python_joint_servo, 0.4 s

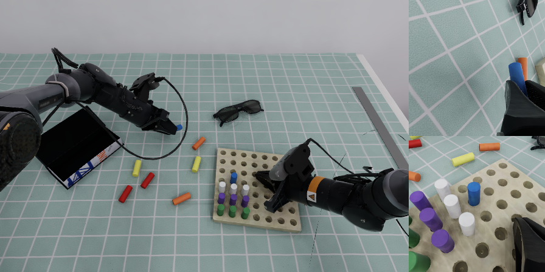R joints 16 109 -28 -37 -46 10, 331 -114 25, 58 60 -55, 71 -70 -1, 0. L joints -10 129 -96 -51 60 46, 456 102 48, 8 -68 -73, -46 -67 58, 12. Camera 25 32 554, 63 -2 -78, -2 -100 2
right.servo_j([0.273, 1.896, -0.487, -0.638, -0.810, 0.172])
right.gripper.move(0.000)
left.servo_j([-0.177, 2.249, -1.668, -0.898, 1.039, 0.807])
left.gripper.move(0.012)

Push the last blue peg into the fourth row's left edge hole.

right.servo_j([0.276, 1.893, -0.493, -0.653, -0.777, 0.188])
left.servo_j([-0.235, 2.183, -1.623, -0.852, 1.042, 0.371])
left.gripper.move(0.000)
